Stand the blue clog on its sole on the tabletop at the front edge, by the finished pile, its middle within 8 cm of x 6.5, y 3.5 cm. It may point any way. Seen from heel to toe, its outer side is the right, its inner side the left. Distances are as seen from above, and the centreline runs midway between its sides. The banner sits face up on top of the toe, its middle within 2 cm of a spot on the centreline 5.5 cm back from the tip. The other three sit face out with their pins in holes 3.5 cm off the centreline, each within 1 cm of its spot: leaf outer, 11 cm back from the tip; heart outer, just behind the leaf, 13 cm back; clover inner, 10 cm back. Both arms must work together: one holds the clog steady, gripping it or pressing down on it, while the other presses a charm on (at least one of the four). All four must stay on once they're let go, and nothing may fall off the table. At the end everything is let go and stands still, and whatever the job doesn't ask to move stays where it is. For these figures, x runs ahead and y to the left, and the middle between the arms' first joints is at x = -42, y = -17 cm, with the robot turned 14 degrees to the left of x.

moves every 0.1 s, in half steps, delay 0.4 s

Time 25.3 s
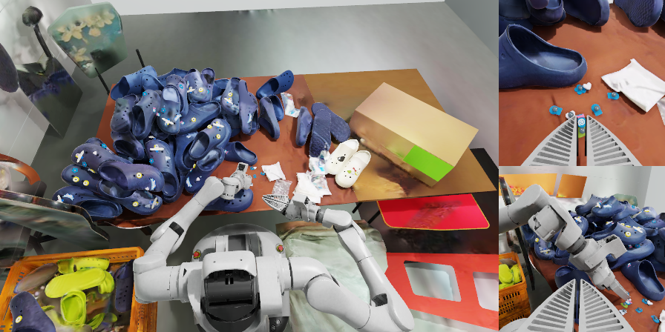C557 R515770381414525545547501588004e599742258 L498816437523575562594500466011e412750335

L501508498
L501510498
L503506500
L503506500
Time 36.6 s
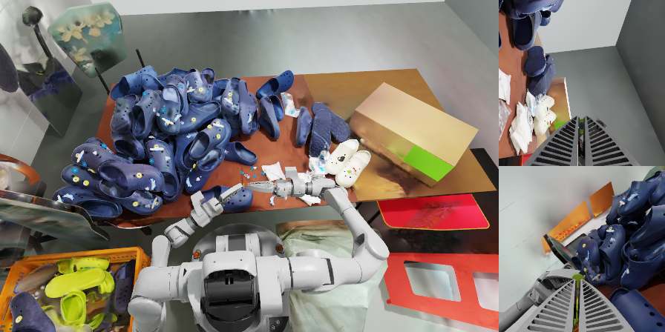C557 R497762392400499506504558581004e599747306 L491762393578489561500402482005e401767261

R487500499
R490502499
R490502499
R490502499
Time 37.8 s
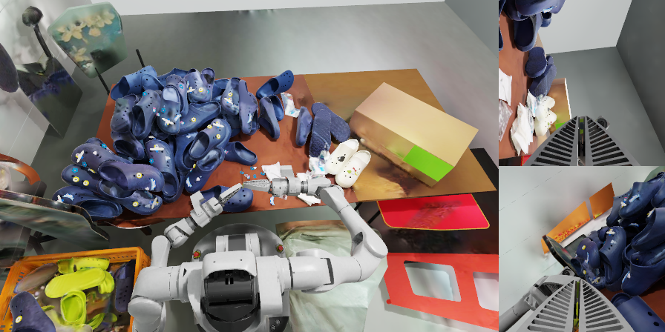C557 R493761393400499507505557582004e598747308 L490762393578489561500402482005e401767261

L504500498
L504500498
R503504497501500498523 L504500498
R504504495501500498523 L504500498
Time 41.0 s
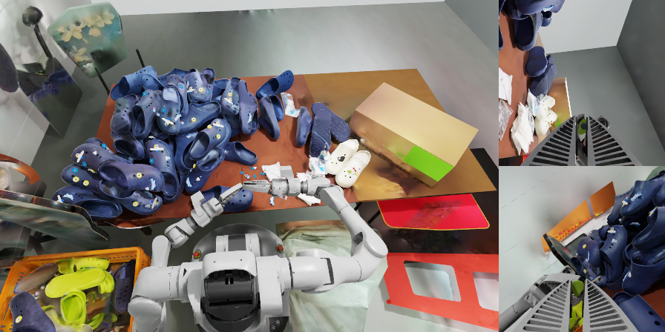C557 R492762392400499506504557582017e598746308 L491762393578489561500402482013e400767262

R534516495518494486490 L477502501510516516500
R525520496527492481490 L475500504514520523540
R507518498531492480490 L485498505516522524540
R493516496533490481490 L488500505516522524540
R491516495531488480490 L489502506514522526540
R488518495531488480490 L492502503514522526540
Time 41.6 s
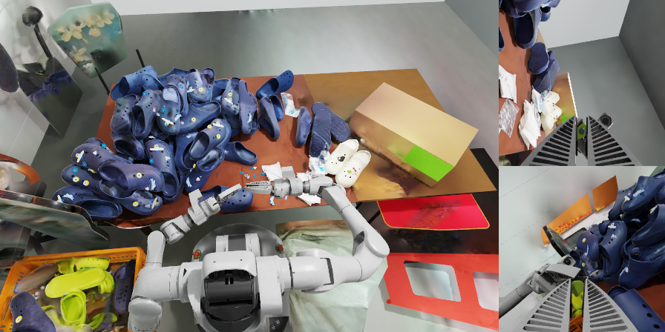C557 R496766391400507503506548587017e599745308 L488764393584495554508403478030e394764268

R488516495533490478490 L490500505516522527540e439442572
R487518494533490478490 L490500505516522524530e438432573
R488518492533488478490 L482502511516520527516
R490516494531488480490 L484500512516520527505
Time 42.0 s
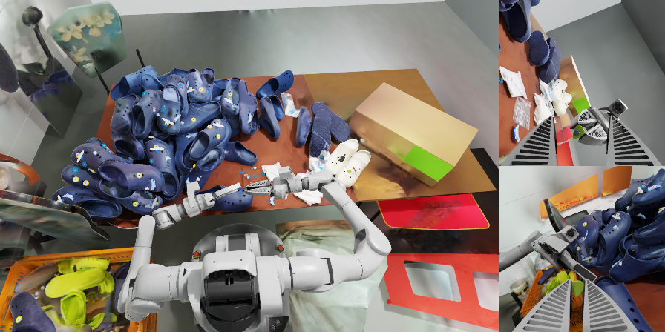C557 R495770390402522498504527596017e601742310 L487766393591506540521408466091e384758282

R487516494531488480490 L488496508516522524500
R487518494531488480490 L488496508516522524500e465422570
R488516492531488480490 L486496509516522524500e466414569
R488518492531488480490 L477494520519520527500
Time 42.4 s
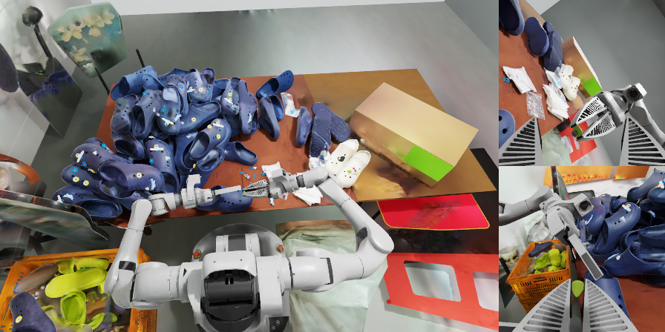C557 R493775389407538498500505600017e602740311 L486768392594521527531417454119e375747295

R487518491531488480490 L480492520517520526500
R487518491530488478490 L485492514516522524500
R487518491530488478490e497508497 L487494512516522524500e494426556
R488520492531488477490e494514495 L484492512516520524500e495422554
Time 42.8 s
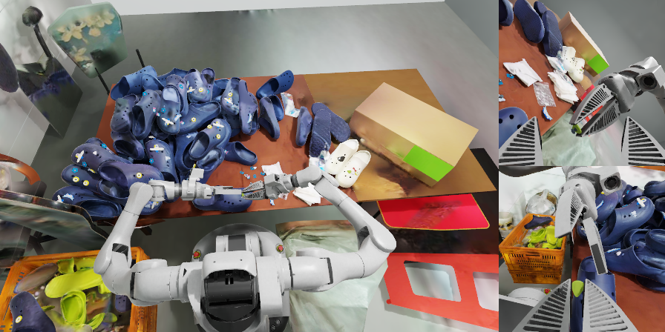C557 R491779388414551501491483598017e603737312 L485771392592536514537428441119e371734308

R485522487528488480490 L476490524519520524500
R485522487528490480490 L479492521519522524500
R485524490530490478490 L483494517517522523500
R487520491530488478490e493516496 L481496515516522524500
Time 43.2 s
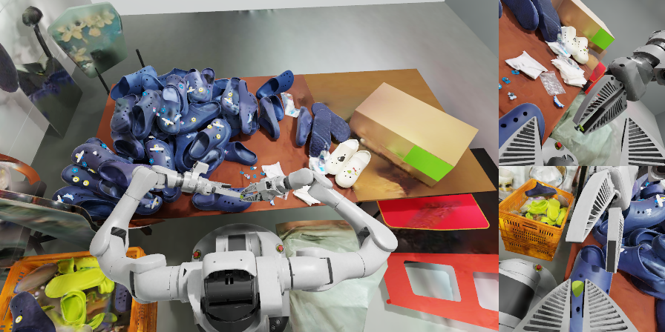C557 R489783388424564508479464591017e604736312 L483774392586552504539441430119e371723320

R487518494531488480490e489522498 L481498515514522523500e514436542
R484522491528488480490 L479498518514522523500e514436539
R483526485526488480490 L472496526517522523500
R484518497530490481490 L473500524517522523500
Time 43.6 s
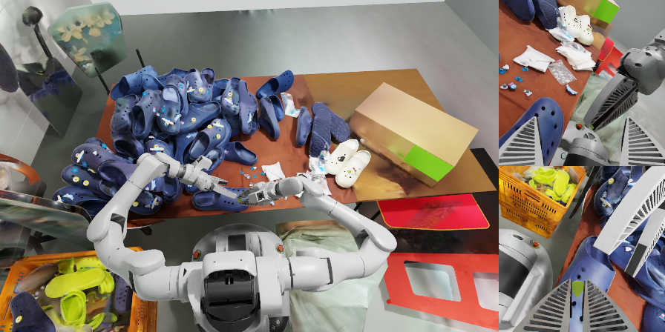C557 R487788387433573518466450579017e603738311 L478777394575567498537456418119e373712328

R486518498531490480490 L473504522517522523500
R486518498528488480490 L472508520514522523500
R485516502528488480490 L471510517514522523500e522446527
R488518505531490480490 L473510519514524523500e521444524
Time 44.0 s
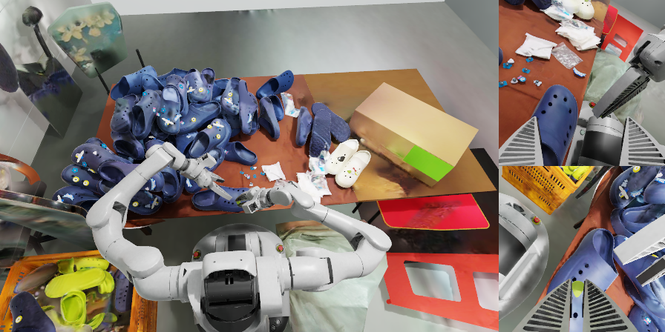C557 R485793387443577529452440564017e600742311 L472781397561579494530470410119e376702336

R486516504530490481490 L469504529519522524500
R488518505528488480490 L470508525516522524500
R489518506526488480490 L474514514513522522500
R493516505516492488490 L486506509508516512500
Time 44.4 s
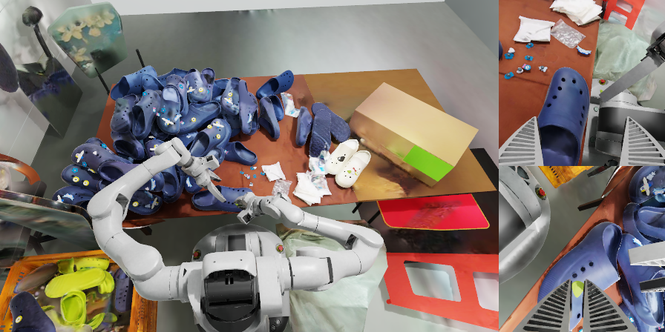C557 R483798387452578541440437549017e598746311 L466787398546588493521481404119e380696340

R496512502511496491490 L493508505505510507500e513470509
R499512502509496492490 L493514502502506507500e513470509
R495514496507496492490 L494504516506504505500
R498514496505496494490 L497504513505504504500
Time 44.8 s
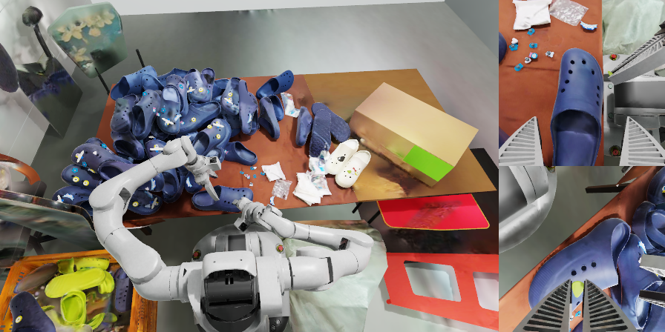C557 R481801389459574553428438531017e593751309 L460790403530595497509494401119e384689344

R498512496504498495490e500498503 L496510507503504503500
R500512497504498495490 L498508509503504503500
R502502507507498495490 L496508507e507484504
R502504504507498495490 L495508506503502503500e509480505
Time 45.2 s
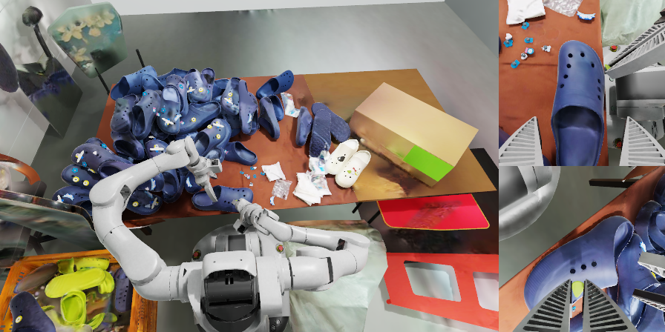C557 R481802390461572557425439526017e592753308 L458793403526596497506495400119e386686345

R500508500504498495490 L498500511505502504500
R500510497 L502498507
R501508496
R501506496 L499498504
